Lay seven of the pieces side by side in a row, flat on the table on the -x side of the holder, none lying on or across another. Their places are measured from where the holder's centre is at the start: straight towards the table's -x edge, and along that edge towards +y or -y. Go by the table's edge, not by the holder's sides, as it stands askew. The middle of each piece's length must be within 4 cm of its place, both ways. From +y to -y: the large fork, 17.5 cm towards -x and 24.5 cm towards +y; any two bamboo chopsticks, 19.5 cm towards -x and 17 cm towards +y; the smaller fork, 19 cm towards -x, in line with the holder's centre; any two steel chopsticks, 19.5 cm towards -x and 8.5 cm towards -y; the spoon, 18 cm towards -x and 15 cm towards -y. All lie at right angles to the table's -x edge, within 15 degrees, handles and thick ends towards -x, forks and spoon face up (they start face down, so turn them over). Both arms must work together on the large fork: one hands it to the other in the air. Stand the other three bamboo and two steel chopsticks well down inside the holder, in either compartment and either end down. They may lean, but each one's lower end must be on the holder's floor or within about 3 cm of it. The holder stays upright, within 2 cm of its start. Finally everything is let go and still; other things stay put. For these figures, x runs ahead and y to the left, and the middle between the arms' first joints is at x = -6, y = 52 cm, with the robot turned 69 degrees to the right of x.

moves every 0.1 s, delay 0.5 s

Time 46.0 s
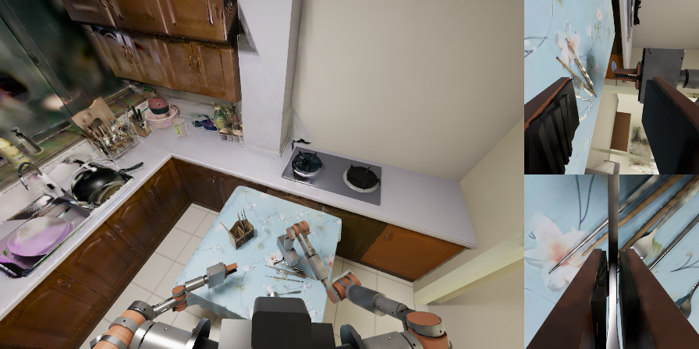C546 R533803375498600499546500411006e580755320 L468791361587522545519402511034e347762278

L546504507
Re510499508 L538504511
Re511499509 L527504511
L519502510
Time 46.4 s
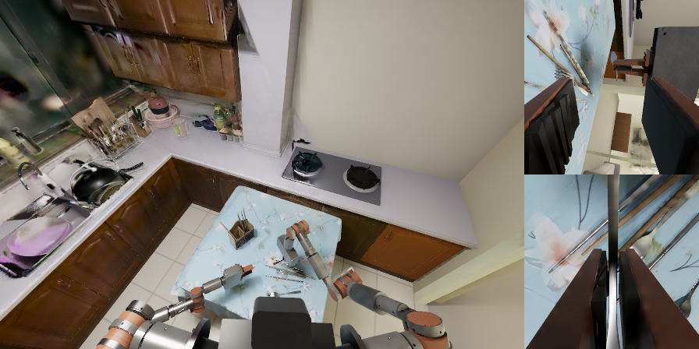C546 R533802375498600499546500411006e582755321 L489794360586522545519402511034e361771284

L509501506
L503500502
hold
hold
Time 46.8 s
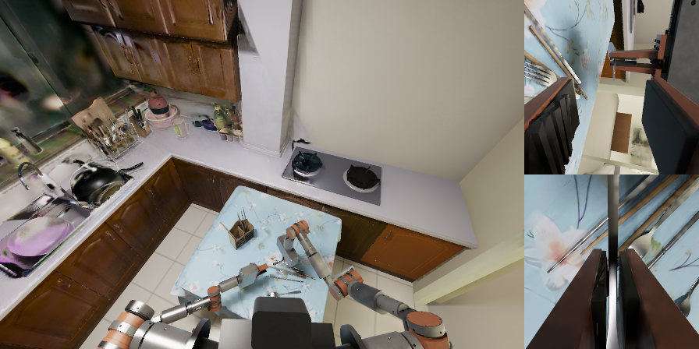C546 R533802375498600499546499411006e583755322 L507796362587522545519402511034e376776290

hold
hold
hold
hold
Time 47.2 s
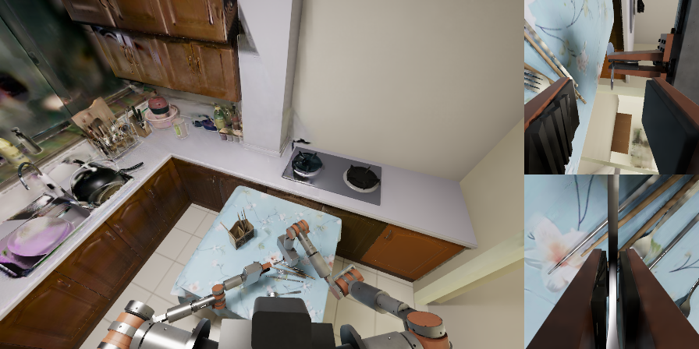C546 R533802375498600499546499411006e584754323 L511797364586522545519402510034e380777292

L508501504
L516504509
L519504511
L519503511
L516502509
L512502507
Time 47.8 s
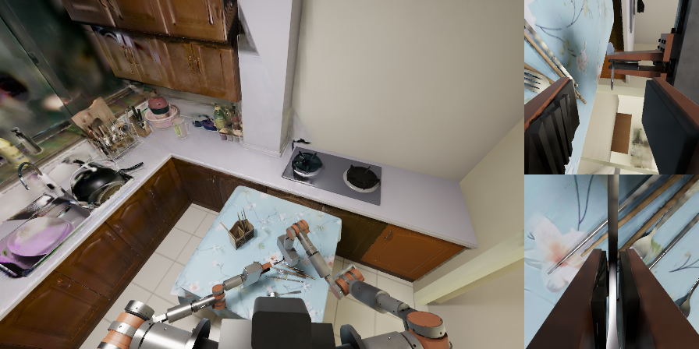C546 R533803375498600499546499411006e584754323 L511797365586522545519402510034e381777293

L506501504500500500466
L502500501500500500466
L501500500500500500486
hold
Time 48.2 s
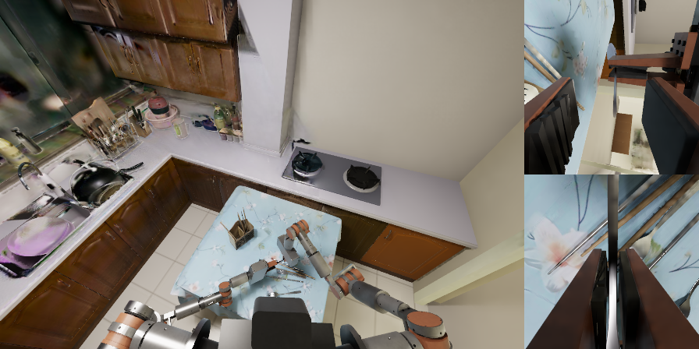C546 R533803375498600499546499411006e584754323 L519799368586522545520402510034e388778295

hold
hold
hold
hold
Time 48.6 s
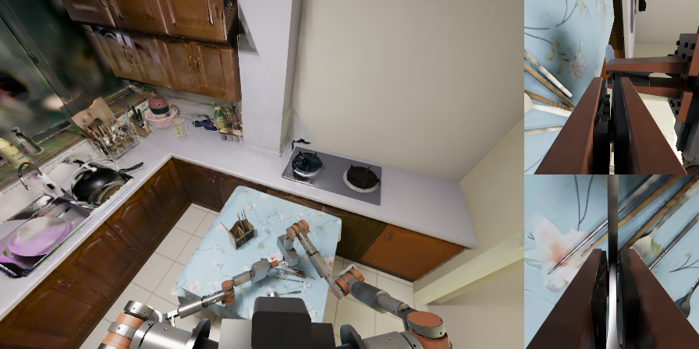C546 R533803375498600499546499411006e584754323 L521799370586522545519402510002e391779296

hold
hold
R500500500500500500535
R500500500500500500535
R500500499500499500519
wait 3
L500499500519505511499
L499500500539510521499
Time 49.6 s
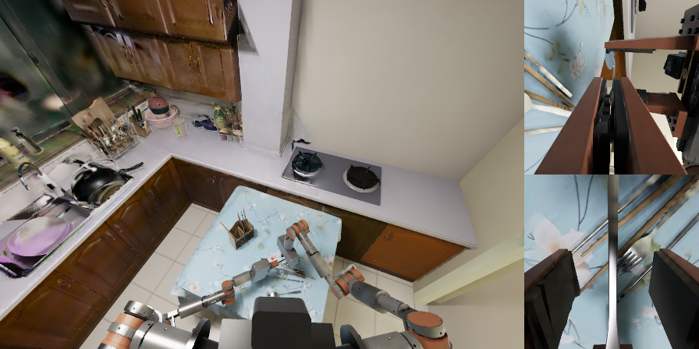C546 R533803375499600499546499411040e585754323 L521799370586522545519402510002e391779296

L499500500544511524499
L499501502543510525499
Re507498506 L500501500543510525499
Re508498507 L500500500543510524499e499499502
R501500502 L500500500543511524499
L500500501543511525499
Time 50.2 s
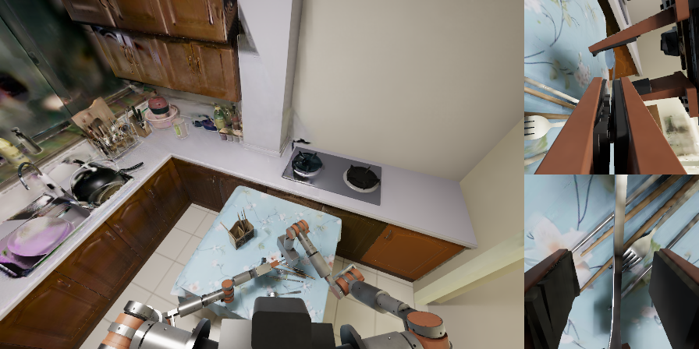C546 R533803375499600499546499411040e585754323 L521799370587521545536411471002e391778298

R499500499501501498500 L500499501544510524499
R499500499503501495500 L500500499544511525499e496497507
R497500498505500491500 L499501500543511525499e498498504
R496500498507500488500e490489506 L499500501543510524499
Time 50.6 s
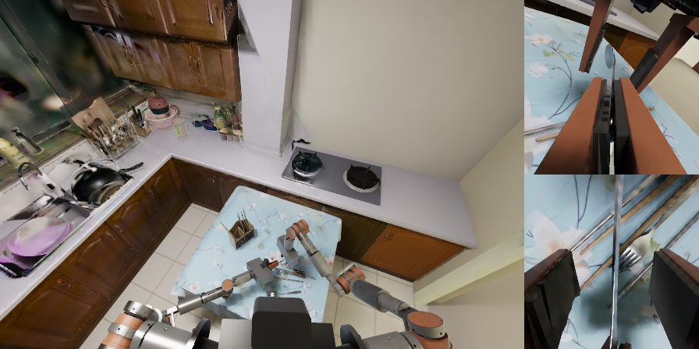C546 R533803375498600498547499412040e586754325 L522799369587521545550466420002e390777300

R495499498507499488500e489487506 L500500500543510524499
R496498500507499488500 L500500500543510525499
R496499499507500489500 L500500501543510524499e502501497
R496499499506500491500 L499499502542510524499e500500500
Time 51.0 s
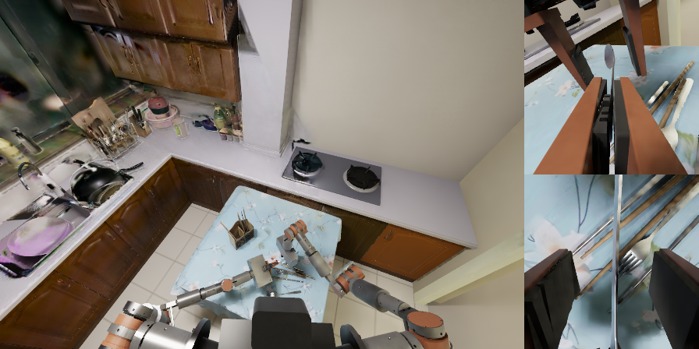C546 R533803375504600501546500411040e585753325 L521799370587521545534542416003e388776305

R498499499504500493500 L499499500525506514499
R499499499503500495500e496491506 L500500500504500502499
R499500500502500497460e500493506 Le503502494
R501499502501500499460
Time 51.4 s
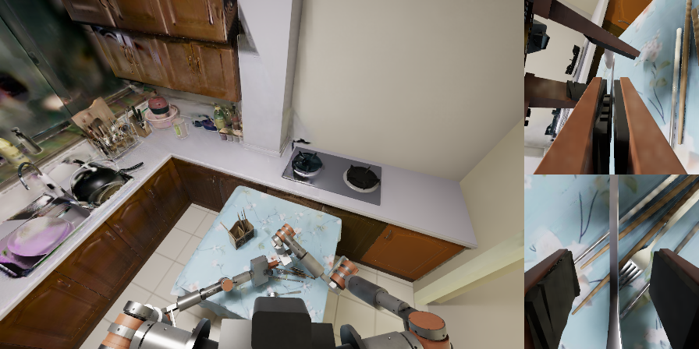C546 R531803374521597510547500411040e580749326 L522799369587521545498592461003e389777302

R501500501501501500481
R500500501501501500493
R501500501500500499493
R501500500500500499493
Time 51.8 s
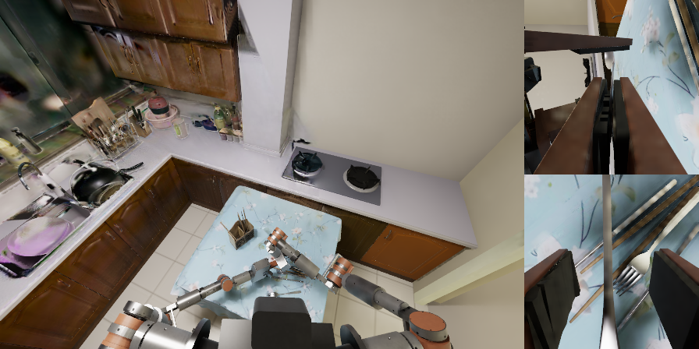C546 R530803373530594515547499412030e576746326 L521799370587521546481598490002e389777302

hold
hold
hold
hold
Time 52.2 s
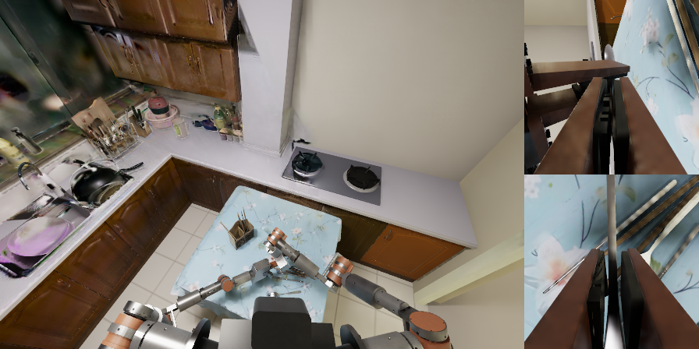C546 R530803374530594515547500412008e576745327 L522799370587521545481598491002e390777301

L500500500500500500515e497498506
L500500500500500500515e497498505
L499499501501501500506
hold
Le502501497
Le503502495
L490499493
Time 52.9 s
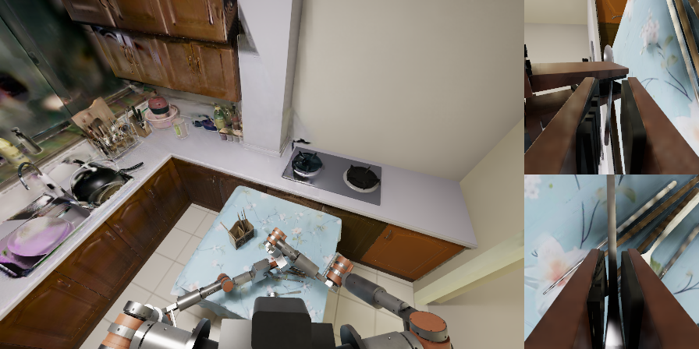C546 R530803374530594515547500412008e576745327 L522799369587521546482598490013e390777301

L479496488
L464496482
L455494478e455492479
R499501506501494500493 L445495482e436479500
